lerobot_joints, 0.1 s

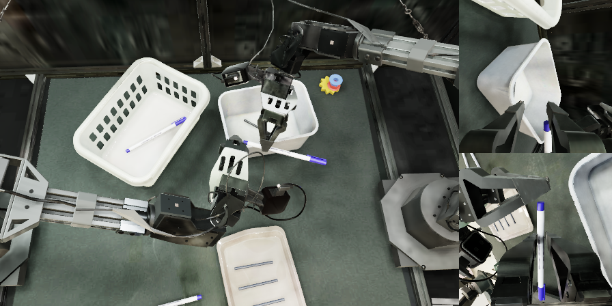R joints -40 11 12 35 77 -30, 137 -117 152, -52 27 -81, 77 -28 -58, 7. L joints -6 34 -6 69 67 -17, 146 -58 136, 82 -27 -50, 46 -20 87, 24. Camera -154 -27 796, 40 -2 -92, -5 -100 1
{"right_j1.pos": -39.6, "right_j2.pos": 11.2, "right_j3.pos": 12.0, "right_j4.pos": 34.5, "right_j5.pos": 77.2, "right_j6.pos": -29.7, "right_grip.pos": 15, "left_j1.pos": -5.8, "left_j2.pos": 34.2, "left_j3.pos": -5.7, "left_j4.pos": 69.2, "left_j5.pos": 67.1, "left_j6.pos": -17.0, "left_grip.pos": 48}

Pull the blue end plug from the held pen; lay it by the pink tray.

{"right_j1.pos": -39.6, "right_j2.pos": 11.2, "right_j3.pos": 12.0, "right_j4.pos": 34.5, "right_j5.pos": 77.2, "right_j6.pos": -29.7, "right_grip.pos": 0, "left_j1.pos": -5.8, "left_j2.pos": 32.9, "left_j3.pos": -6.4, "left_j4.pos": 69.2, "left_j5.pos": 67.5, "left_j6.pos": -17.0, "left_grip.pos": 48}
